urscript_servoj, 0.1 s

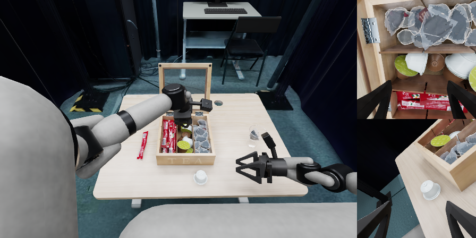R joints 3 78 -34 -113 61 -3 -52, 363 -144 117, 19 95 -25, 76 -31 -57, 66. L joints -35 20 -49 -89 -37 39 -67, 577 28 123, 19 -17 -97, -98 7 -20, 66. Torso joints 584. Base. Camera 64 62 653, 70 0 -72, -1 -100 0
servoj([0.0496, 1.3646, -0.5995, -1.9683, 1.0635, -0.0605, -0.9030]) # right
rq_move(68) # right
servoj([-0.6058, 0.3439, -0.8483, -1.5619, -0.6374, 0.6854, -1.1735]) # left
rq_move(68) # left
set_torso([0.584])
set_base([0.000, 0.000, 0.0000])

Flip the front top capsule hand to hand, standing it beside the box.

rq_move(66) # right
servoj([-0.5517, 0.4004, -0.8483, -1.6949, -0.5871, 0.8572, -1.1555]) # left
rq_move(66) # left
set_base([0.000, 0.000, -0.0003])
